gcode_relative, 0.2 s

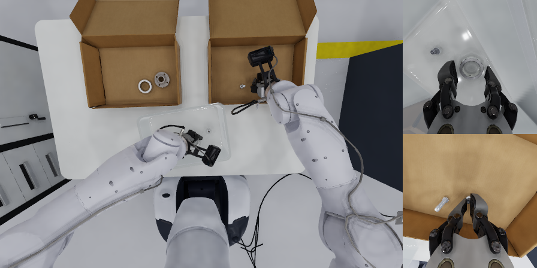R 597 -235 32, 33 9 -94, 28 -96 0, 6. L 377 3 17, -16 -30 -94, -89 45 0, 59. Camera 546 -31 710, -19 0 -98, -3 -100 1

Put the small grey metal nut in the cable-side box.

T1 G91 G1 X0.0 Y0.0 Z0.0 A0.0 B0.0 C0.0 S21.6
T2 G91 G1 X0.4 Y0.1 Z0.2 A0.0 B0.0 C0.0 S18.9
